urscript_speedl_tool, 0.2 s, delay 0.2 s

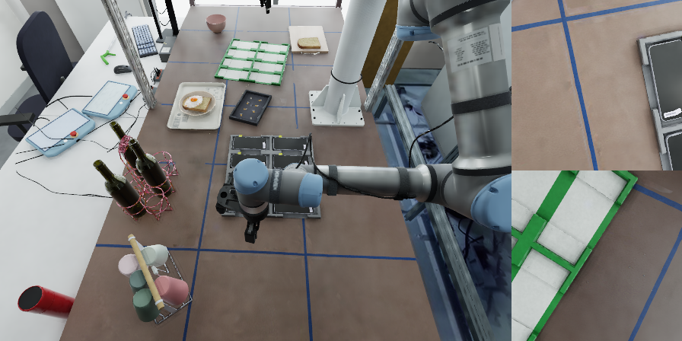R 53 807 1826, 9 99 7, -37 -4 93, 88. L -2 784 350, 4 100 9, 25 -10 96, 88. Camera 995, -1 82 58, 100 1 0

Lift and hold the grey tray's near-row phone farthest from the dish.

speedl(in_tool([0.199, -0.193, -0.002, -0.03, 0.04, -0.57]), a=5) # right
rq_move(0) # right
speedl(in_tool([-0.083, 0.123, 0.106, -0.38, -0.20, -0.11]), a=5) # left
rq_move(0) # left
